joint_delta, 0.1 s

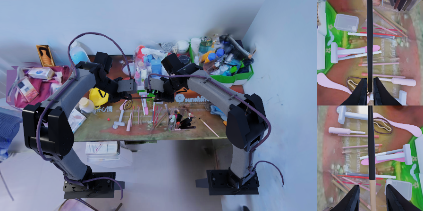R joints 34 117 96 -48 -29 -50, 344 17 142, 0 57 -82, 100 -1 -1, 28. L joints -13 106 84 -60 33 75, 344 138 149, -1 -56 -83, -100 0 1, 6. Camera -23 13 854, 42 -1 -91, -2 -100 0

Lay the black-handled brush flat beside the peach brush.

R500500499501500500472 L500500500500500500494
